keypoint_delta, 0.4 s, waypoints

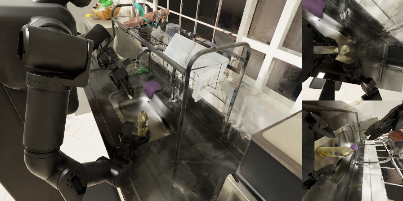R -64 729 738, 23 26 94, 97 2 -24, 102. L -115 592 834, 41 88 -23, -65 10 -75, 25. Camera 768, 0 59 80, 100 0 0

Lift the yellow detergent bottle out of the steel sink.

R519517564518501496483498505 L500500500516498519484503481
